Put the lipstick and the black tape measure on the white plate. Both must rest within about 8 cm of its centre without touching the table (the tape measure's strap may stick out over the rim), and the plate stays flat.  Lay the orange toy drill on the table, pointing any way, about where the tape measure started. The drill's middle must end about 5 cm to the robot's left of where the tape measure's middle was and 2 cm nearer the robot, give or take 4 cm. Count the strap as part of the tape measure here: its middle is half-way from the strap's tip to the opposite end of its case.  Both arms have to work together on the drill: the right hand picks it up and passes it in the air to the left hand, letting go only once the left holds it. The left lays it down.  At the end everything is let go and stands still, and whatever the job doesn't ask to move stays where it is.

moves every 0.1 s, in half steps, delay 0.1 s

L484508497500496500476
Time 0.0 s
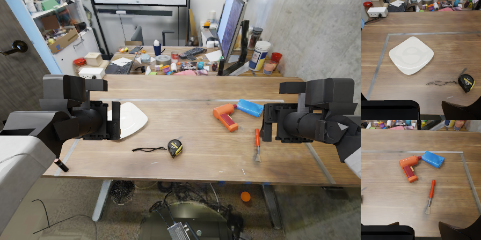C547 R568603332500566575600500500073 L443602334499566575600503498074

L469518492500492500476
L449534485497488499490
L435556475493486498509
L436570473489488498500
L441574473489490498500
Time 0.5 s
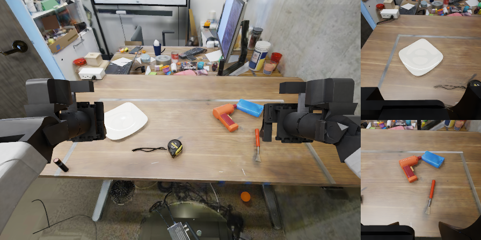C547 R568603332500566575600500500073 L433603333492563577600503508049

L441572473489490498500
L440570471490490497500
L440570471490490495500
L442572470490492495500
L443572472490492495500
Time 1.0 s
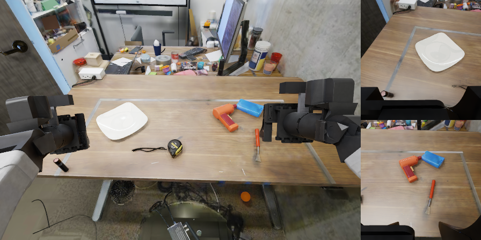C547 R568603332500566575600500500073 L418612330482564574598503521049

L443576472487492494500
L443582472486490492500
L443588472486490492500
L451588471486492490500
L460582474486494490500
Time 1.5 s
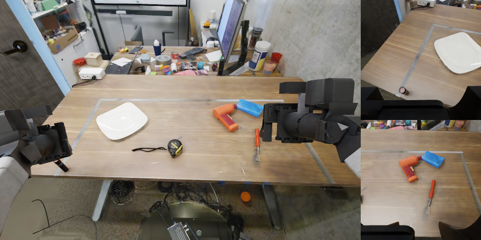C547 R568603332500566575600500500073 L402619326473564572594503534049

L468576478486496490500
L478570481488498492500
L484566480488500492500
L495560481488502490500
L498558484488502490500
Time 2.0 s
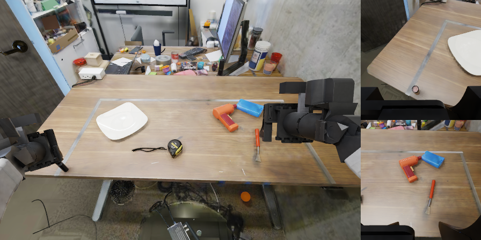C547 R568603332500566575600500500073 L393624324468565569592503539049

L499556485488502492500
L497554486490500491500
L498554484490500491500
L497556482490500491500
L500556483490500491500
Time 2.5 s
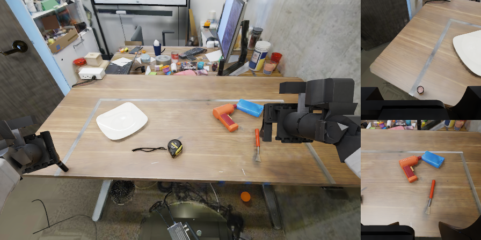C547 R568603332500566575600500500073 L390626323467565568591503542049

L505556485488502490500
L511552485488504490500
L512548487490504491500
L512544487490504491500
L512546487490504491500
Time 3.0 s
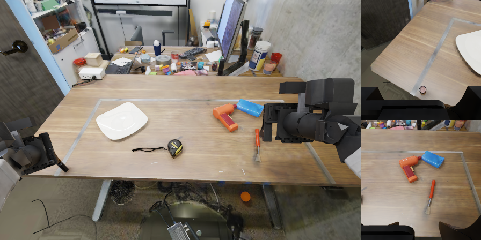C547 R568603332500566575600500500073 L389627323467566567591502542049

L512544487490504491500
L512544487490504491500
L512544487490504491500
L512544487490504491500
L512546487490504491500
L512540487491502493500
L510526492494502496500
L507514495
L505514496
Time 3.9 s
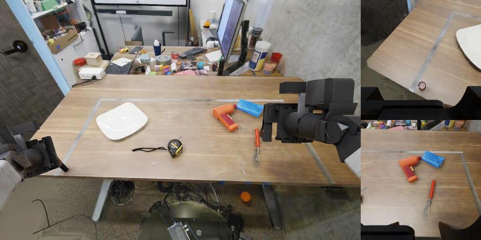C547 R568603332500566575600500500073 L390631322469569566591501541049

L505512496
L507514495
L505512496
L505512496
L505512496
L505512496
L505512496
L505512496
L504510499
L502506499
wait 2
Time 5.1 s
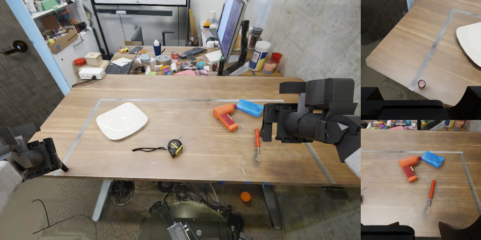C547 R568603332500566575600500500073 L390632321470570565591501541049

hold
L496518512
L489532523
L487544528
L488544526
L490536525
L492528524
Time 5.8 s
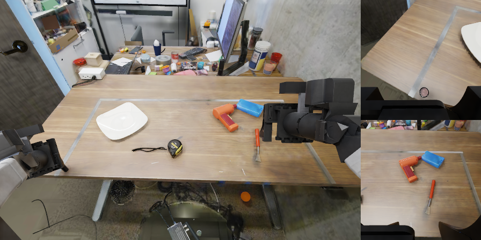C547 R568603332500566575600500500073 L387639326470570565591501541049

L496518518
L497512516
L496508517
L496508517
L496510517
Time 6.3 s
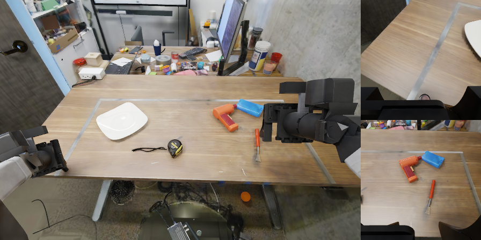C547 R568602332500566575600500500073 L386644328471570565592501540049

L494508519
L494506519
L494500517
L495494515
L494488513503494501500
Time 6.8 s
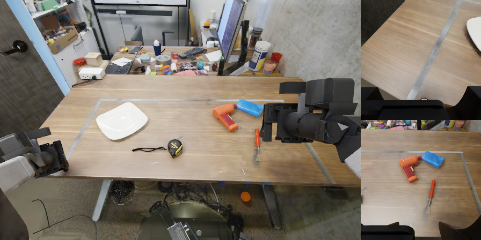C547 R568602332500566575600500500073 L385647329472571564592501540049

L494488513503494501500
L494488513503494501500
L494488513
L494486513
L494486513
L492486512
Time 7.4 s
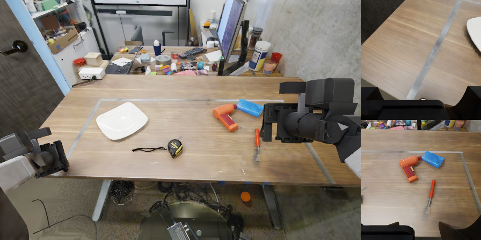C547 R568602332500566575600500500073 L386647330472571564592500540049

L492486512
L492486512
L492486512
L492486512
L492484512
L491484510
L492486507
L493492505
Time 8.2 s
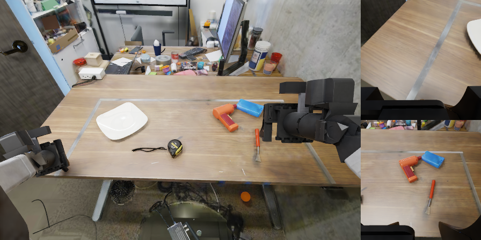C547 R568602332500566575600500500073 L386647331471571564591500541049

L496492506
L495492504
L495492504
L496492506
L496492506
L495492504
L496492506
L496492506
L495492504
L496492506
L496492506
L496492506
L496492506
L496492506
L495492504
L496496501
L500498500
hold
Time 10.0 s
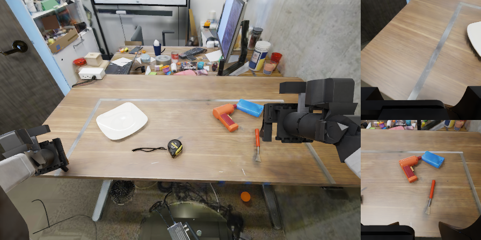C547 R568602332500566575600500500073 L385646331470570565591500541049

hold
L500500500500500500460
L500500500500500500460
L500500500500500500466
L500500500500500500485
L500500500500500500485
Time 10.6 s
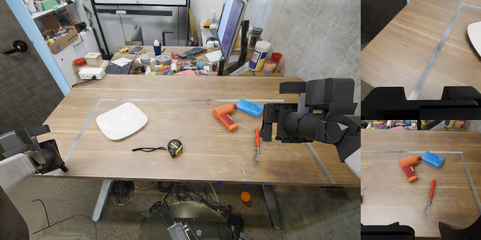C547 R568602332500566575600500500073 L385646331470570565591500542016

L500500500500500500485
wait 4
L500480500503502503490
L498460501509502507490
L498416507519502516490
L498372511528502524490
L513376534525506523490
L526404552520510518490
L534438562512510510490
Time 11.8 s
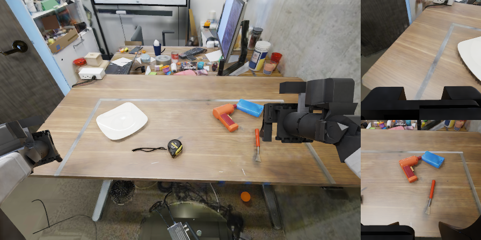C547 R568602332500566575600500500073 L385631335466560573592504540016

L536466561506510504490
L533480567503510501490
L535498570497510499490
L525506544496506500490
L524504547497506499490
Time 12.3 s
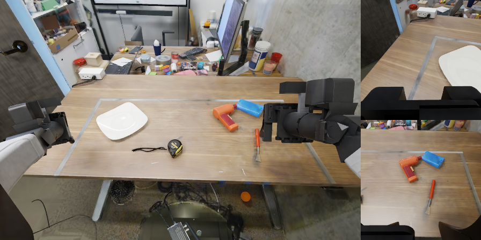C547 R568602332500566575600500500073 L394626350472556578595506530016

L524498553498506501490
L533496571500510500490
L526500548499508498490
L526502548497508499490
L527502554497508499490
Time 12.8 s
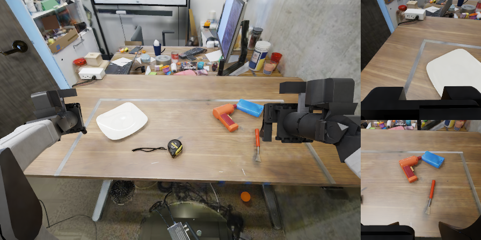C547 R568602332500566575600500500073 L401626362478557579597505523016

L535500572497512499490
L529502549497508499490
L526502548499508498490
L527500554497508499490
L535500570497512499490
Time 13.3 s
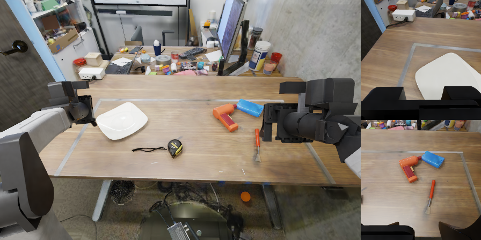C547 R568602332500566575600500500073 L407626374484558579599505516016

L530502551499510498490
L530504551499510498490
L529504555497510499490
L535504572497512499490
L530506551497510499490
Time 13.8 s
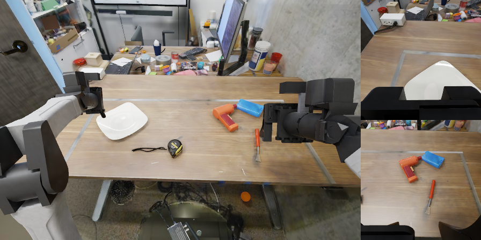C547 R568602332500566575600500500073 L413626387489560580599505510016

L532508550499510498490
L532510556497512497490
L534510568497514497490
L537534559494514496490
L534550545492514496490
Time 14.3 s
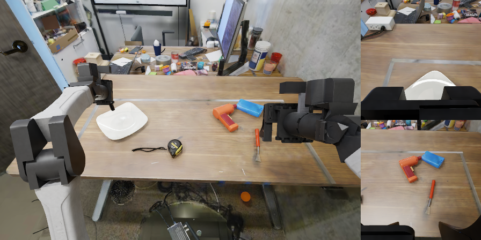C547 R568602332500566575600500500073 L419627400494561579600504504016

L526552529490512497490
L514552516490508497490
L509544507492506496490
L505536502492506496490
L507532502495506498490
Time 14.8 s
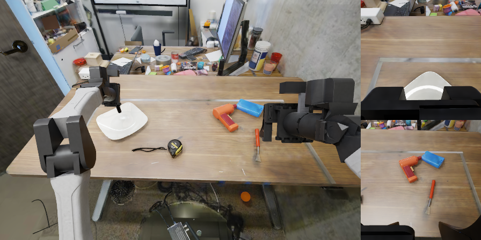C547 R568602332500566575600500500073 L422637405498566575600503500016

L507530502495506498490
L506530500495506498490
L506530500495506498490
L506530500495506498490
L506528500495506498490
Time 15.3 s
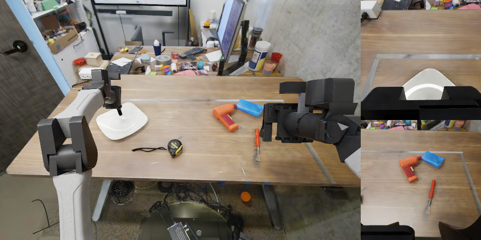C547 R568602332500566575600500500073 L422641405498568574600503500016

L506524500497506497490
L506518500497506497490
L506514500497506499490
L506512500499506498490
L506512500497506499490
L506512500497506499490
L506512500497506499490
L506512500497506499490
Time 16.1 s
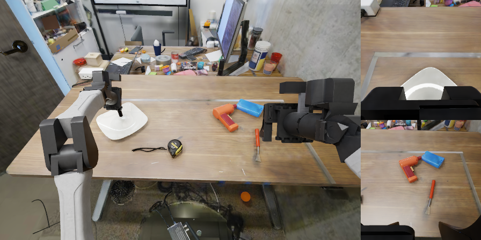C547 R568602332500566575600500500073 L423643405498568573600502500016

L506512500497506499490
L506514498497506499490
L506514498497506499490
L506514498497506499490
L506514498497506499490
L506514498497506499490
L506514498497506499490
L506514498497506499490
L504512499
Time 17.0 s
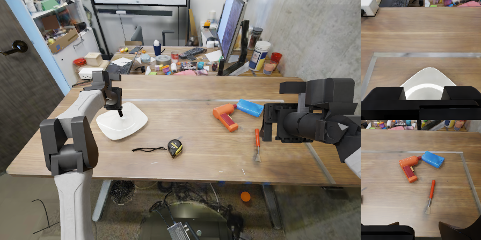C547 R568602332500566575600500500073 L423643405499569573600502499016

L501508497
L501506497
L501506497
L501506497
L499506498
L501506497
L499506498
L499506498
L501506497
L499506498499500498540
L499506498499500498540
L499506498499500498536
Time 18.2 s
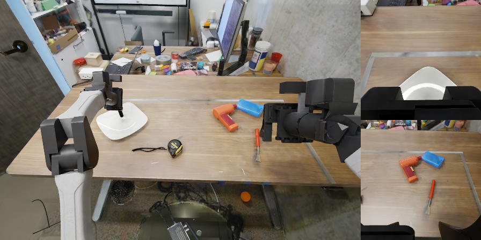C547 R568602332500566575600500500073 L423643405501569573600502497031

L499506498497500499515
L499506498
L497506499
hold
L496496501
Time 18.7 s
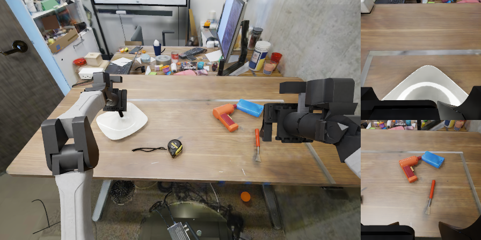C547 R568602332500566575600500500073 L424645405501570572600501497057

L496494501
L498496501
L498484484
L497470469
L499452447
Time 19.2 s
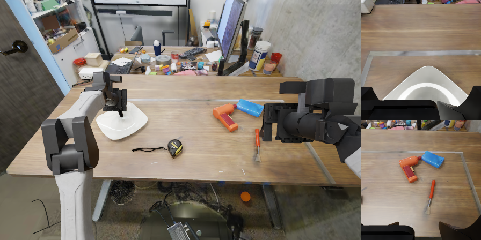C547 R568602332500566575600500500073 L424645404501570571600501497057

L501420434
L501384434511498502500
L498384456516498503500
L517404455513496500518
L536436442504492499518
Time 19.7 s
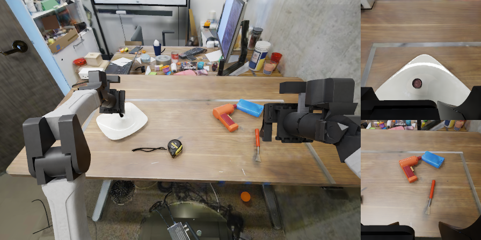C547 R568602332500566575600500500073 L425637394502571570600500497062

L547458427496488495508
L541464444499488496500
L550466451499486496500
L554472450498480494500
L562480443495478493500
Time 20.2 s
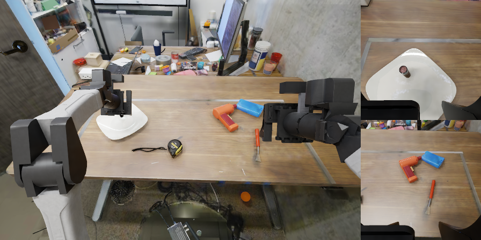C547 R568602332500566575600500500073 L435633385503573568600497498074

L548478452496480495500
R498508511500496500500 L548478452499478496500
R497516520502494499500 L549478449499476496500
R496524529502490499500 L557480442496474495500
R497534520496490500500 L545476455498478494500
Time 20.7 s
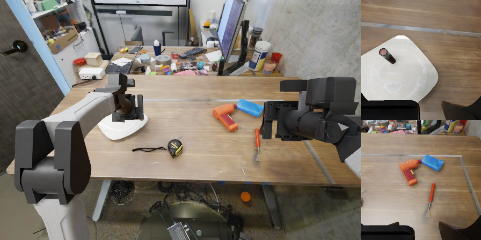C547 R568601335500563578600500501073 L448635378501578563600494506074

R494558530492486501500 L545476455500476494500
R494570547494482500500 L546480451500474494500
R491586557492476501500 L555482441496474495500
R492584535487480500500 L546480453499478496500
R489584534490478502500 L548480457500478496500
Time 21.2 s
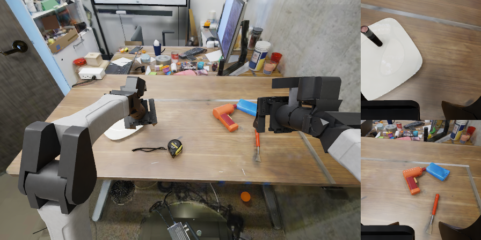C547 R567606345493559580600499509073 L462636370499581558599491514074

R489578545494476502500 L546480453500476494500
R488586554494474500500 L553482446498474494500
R491584533487478500500 L541480457500478494500
R490576536492478501500 L544480458502476493500
R490566548498476501500 L545482455502474493500
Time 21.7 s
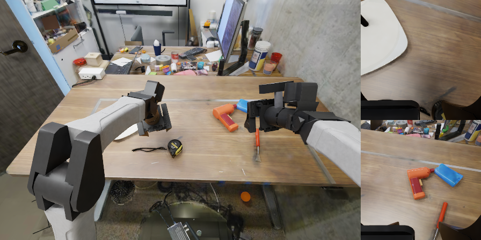C547 R565616356482559579598500522073 L475637363498585553597489522074

R490572559498474501500 L556484449500474494500
R493562543496478501500 L543480456500478496500
R494548547501478502500 L541480461502478493500
R494534553505478502500 L535480468504478492500
R493532556504480500500 L534480472504478494500
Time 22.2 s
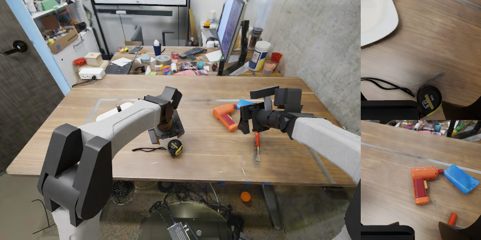C547 R564627365472559576594500534073 L487639355496588548594487531074

R493540545503482501500 L536480471502480495500
R494536536501484502500 L530480478504482494500
R498526524500488500500 L517476494507484495500
R500520522500490500500 L511476500507486497500
R501520521502492499500 L510478498507486497500
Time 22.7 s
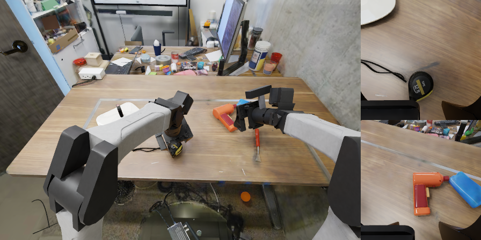C547 R563632372465557574590500543073 L494639349496589545592486537074

R502522523501492502500 L512482498506488498500
R503528520498492501500 L513484495504490499500
R503526520498494501500 L512486498506490500500
R503524520500494500500 L512490498506490500500
R504524516500494500500 L509494497504490500500
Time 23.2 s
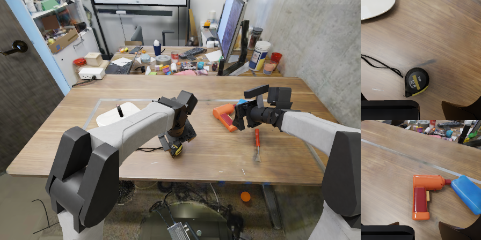C547 R562634376462556574589500546073 L498638348496589545590484540074

R504520511 L502494499503492501500
R505518509 L496494501503492501500
R505516509 L495494504505494502500
R505516509 L495494504505494502500
R507516506 L495494504505494502500
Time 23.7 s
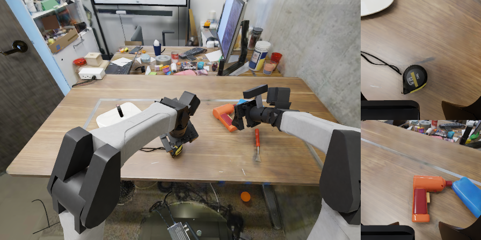C547 R562634377461556573588499548073 L499638347495589545590484541074

R507518506 L495494504505494502500
R507518506 L495494504505494502500
R507516506 L495494504505494502500
R507516506 L496496501
R507518506 L496496501
R507516506 L498496501
R507518506 L498496501
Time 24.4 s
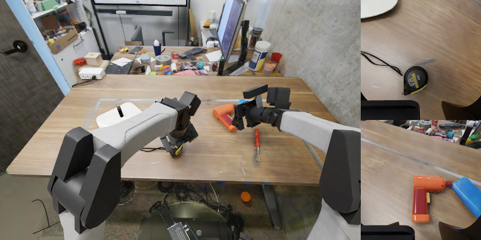C547 R562634377461556573588499548073 L498637348493589546589485543074

R507518506 L500496500
R507518506
R507516506
R507518506 L499496498
R506514504
R504510505
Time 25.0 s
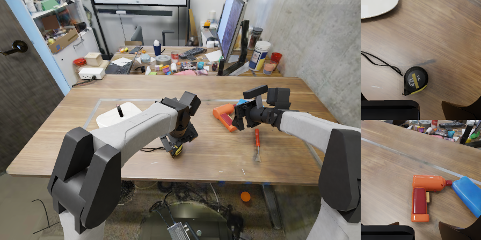C547 R562635377461556573588499548073 L498637348493588546589485543074

R502510506
R504510505
R503510503
R503510503
R503510503
R503510503 L497498497
R503510503 L499498496
R503508503 L499498496
R501504504 L497498497
L497498497
L497498497
